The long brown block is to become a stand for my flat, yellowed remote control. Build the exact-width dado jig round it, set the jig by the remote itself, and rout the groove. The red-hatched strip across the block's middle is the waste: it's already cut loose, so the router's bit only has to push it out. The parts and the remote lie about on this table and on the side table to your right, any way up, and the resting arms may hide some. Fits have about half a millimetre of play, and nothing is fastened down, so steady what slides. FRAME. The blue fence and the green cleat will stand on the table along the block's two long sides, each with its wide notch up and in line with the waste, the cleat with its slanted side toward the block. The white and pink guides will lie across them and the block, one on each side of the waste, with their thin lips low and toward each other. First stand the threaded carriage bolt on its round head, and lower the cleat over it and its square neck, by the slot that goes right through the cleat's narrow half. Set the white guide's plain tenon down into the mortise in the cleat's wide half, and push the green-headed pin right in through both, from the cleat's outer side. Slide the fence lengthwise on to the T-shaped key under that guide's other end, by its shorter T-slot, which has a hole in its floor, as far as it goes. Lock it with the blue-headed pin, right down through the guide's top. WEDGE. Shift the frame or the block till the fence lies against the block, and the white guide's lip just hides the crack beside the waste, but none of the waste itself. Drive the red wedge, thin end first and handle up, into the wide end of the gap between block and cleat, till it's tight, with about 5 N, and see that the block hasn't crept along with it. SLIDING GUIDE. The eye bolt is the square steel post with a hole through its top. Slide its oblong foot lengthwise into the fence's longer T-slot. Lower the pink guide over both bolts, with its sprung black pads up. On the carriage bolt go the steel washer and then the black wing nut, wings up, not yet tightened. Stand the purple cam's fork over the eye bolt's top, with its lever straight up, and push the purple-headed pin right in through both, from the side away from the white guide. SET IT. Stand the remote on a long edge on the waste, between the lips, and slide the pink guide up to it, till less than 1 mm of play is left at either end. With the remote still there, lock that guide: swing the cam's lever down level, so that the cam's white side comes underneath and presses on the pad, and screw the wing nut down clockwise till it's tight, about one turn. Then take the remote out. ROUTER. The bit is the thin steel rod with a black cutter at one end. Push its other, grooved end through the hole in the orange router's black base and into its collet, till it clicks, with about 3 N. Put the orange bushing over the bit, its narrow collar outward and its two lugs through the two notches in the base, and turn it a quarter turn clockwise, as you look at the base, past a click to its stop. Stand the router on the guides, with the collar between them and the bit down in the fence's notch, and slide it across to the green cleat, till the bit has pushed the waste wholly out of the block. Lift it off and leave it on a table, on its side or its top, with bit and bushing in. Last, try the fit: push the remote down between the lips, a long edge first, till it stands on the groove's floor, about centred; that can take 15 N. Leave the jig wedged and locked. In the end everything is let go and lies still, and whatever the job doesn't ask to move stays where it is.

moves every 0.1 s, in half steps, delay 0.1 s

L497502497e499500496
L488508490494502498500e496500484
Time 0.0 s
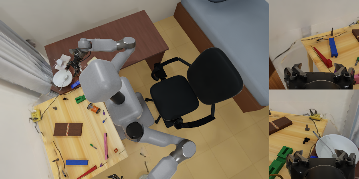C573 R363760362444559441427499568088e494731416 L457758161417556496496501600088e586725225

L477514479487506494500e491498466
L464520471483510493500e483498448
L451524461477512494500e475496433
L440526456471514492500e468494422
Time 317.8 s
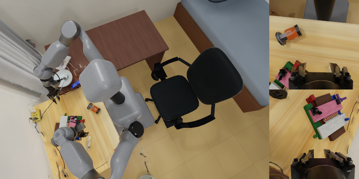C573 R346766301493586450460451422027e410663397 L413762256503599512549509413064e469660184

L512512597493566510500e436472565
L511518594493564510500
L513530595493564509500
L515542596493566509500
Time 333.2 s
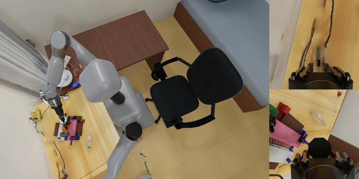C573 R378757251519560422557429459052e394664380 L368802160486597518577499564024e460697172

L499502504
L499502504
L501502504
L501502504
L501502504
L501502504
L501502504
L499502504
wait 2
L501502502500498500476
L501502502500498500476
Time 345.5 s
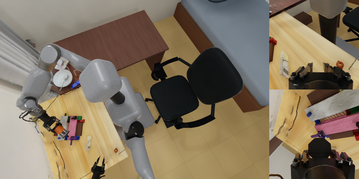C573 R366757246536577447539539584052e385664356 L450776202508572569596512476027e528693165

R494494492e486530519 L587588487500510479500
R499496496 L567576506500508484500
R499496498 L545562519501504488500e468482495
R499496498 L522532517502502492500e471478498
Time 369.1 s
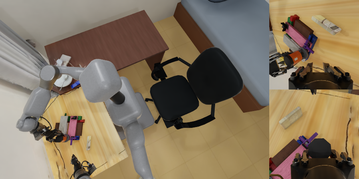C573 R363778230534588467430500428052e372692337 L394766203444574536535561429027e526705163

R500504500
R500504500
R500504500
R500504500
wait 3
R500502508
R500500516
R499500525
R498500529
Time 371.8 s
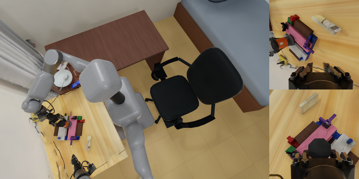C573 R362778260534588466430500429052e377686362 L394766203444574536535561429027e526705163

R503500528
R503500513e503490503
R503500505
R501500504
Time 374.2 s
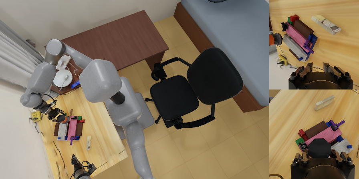C573 R367764270519594471458481411052e385676375 L394766203444574536535561429027e526705163

R556490536486442529490
R558498539486442529490
R558500537486442529490
R560506538484442527490
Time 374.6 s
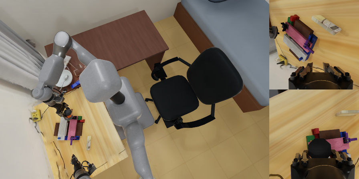C573 R377764280511594469504469405052e393680390 L394766203444574536535561429027e526705163

R560510538482442526490
R555512534483450522490
R549512526484456520490
R542510522486462519490
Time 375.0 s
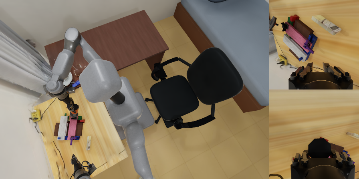C573 R386767288507593463540464416052e401689402 L394766203444574536535561429027e526705163

R540512521487466517490
R534512518486470515490
R533512517488472513490
R529512523485470517490e578376511
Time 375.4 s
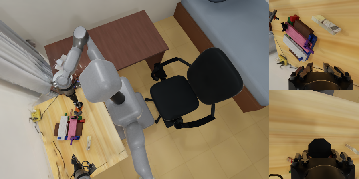C573 R393770291505590456563463432052e412692412 L394766203444574536535561429027e526705163

R527514537484470519490e590416527
R530516540482470520490e595466539
R536516535482470520490e590470533
R536518527480472519490e583446515
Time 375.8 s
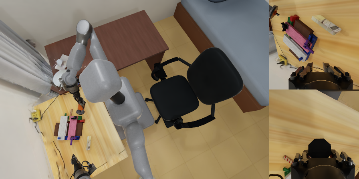C573 R396774296502586448580468449052e424679414 L394766203444574536535561429027e526705163

R533518524481476517490
R531522523480478519490
R531526523478476521490
R533530524473478522490
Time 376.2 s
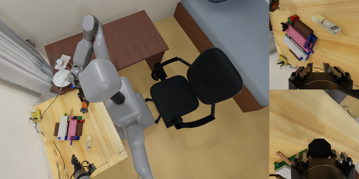C573 R402779301499576435592476470052e436670415 L394766203444574536535561429027e526705163

R529530523468480524490
R529536523466482526490
R522542525464486525490
R516542519465490521490
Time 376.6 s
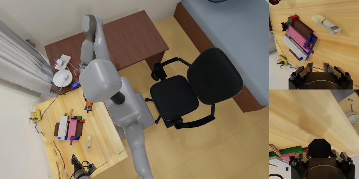C573 R407784304496559419599490487052e437669414 L394766203444574536535561429027e526705163

R508542517469492521490
R503542511480496511490
R500546508493500502490
R498532501
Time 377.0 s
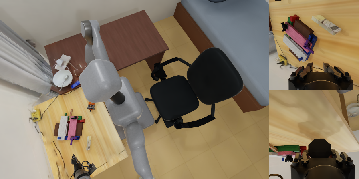C573 R408793306494542410600500493052e429682417 L394766203444574536535561429027e526705163

R500520500
R499510502
R500506500
Re509510507
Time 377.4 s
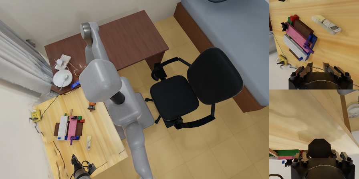C573 R408796306494542410600500493052e427686418 L394766203444574536535561429027e526705163

Re509506505
hold
hold
hold
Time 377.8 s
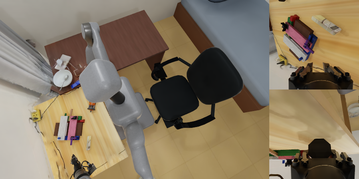C573 R408796306494542409600500493052e428687419 L394766203444574536535561429027e526705163

R499500502500500500514
R500500500500500500506
hold
hold
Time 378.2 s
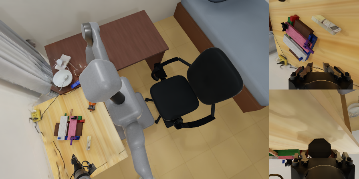C573 R408796306494542409600500493058e428687418 L394766203444574536535561429027e526704163

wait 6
R500490508 L513510514504488487500
R500478515 L524518527505474474500
R501468519 L529516537506466464500
R502464521 L531512538508462457500
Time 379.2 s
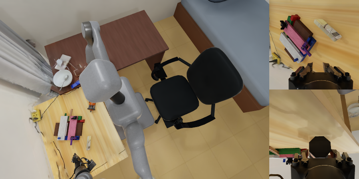C573 R408793308494542409600500493058e431682418 L398770207452582530558556440027e522703163

R501460525 L528506535508460457500
R501458525501500498500e552456498 L525506530508460457500
R486450534509508484500e571440491 L525508528508460457500
R470440541514516471500 L521510522508458457500
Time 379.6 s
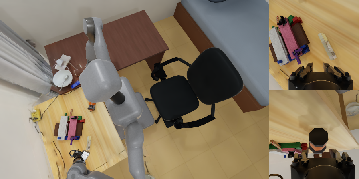C573 R408785314494543410600496492058e437673416 L404771213470592525585537463027e511699161

R455440535518520464500 L520520524508456455500e421488501
R445448526524524459500 L518530526507456454500e420492505
R447458504526528458500e532456474 L512542524506466464500
R452468485526530458500e512472480 L507550519505476474500
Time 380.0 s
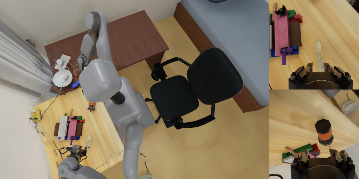C573 R397774321494561421589467468058e447658410 L409777220495597525600506496027e495696161

R463478461526532459500 L504536507504488487500
R468490450527534464500 L500514500
R487500436522530467500 Le497476503
R493506429521528470500 Le496470505
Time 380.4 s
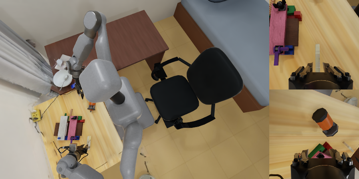C573 R389772311495576435564453439058e442657408 L410782222500596527600500501027e490696162

R500510425520526474500 L500498494
R505514422519524478500e402512473 L499498496
R510520420516526480500e387502450
R511526416517526482500 Le496480505
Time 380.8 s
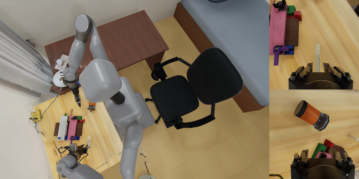C573 R388775296496585448539453421058e423659401 L410781221500596526600500501027e490692163

R518534407517528482500 Le496476505
R518540399517528482500 L499500496
R521544402517526482500
R518546407516526486500
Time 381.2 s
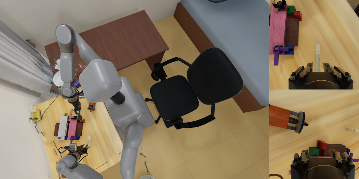C573 R392782276498591459514460409058e401655376 L410782221500596526600500501027e490690163

R514540429513520491500
R511534447510514494500 Le496482505
R504530462507514496500 Le496478505
R505528468505512495500 L499500496
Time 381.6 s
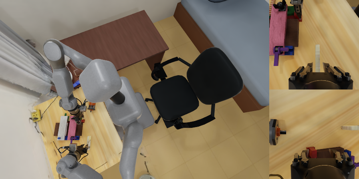C573 R395789263498594467500467406058e391654354 L410781221500596526600500501027e490688164

R502526480505510497500
R499522489505508497500
R501512496
R498504499
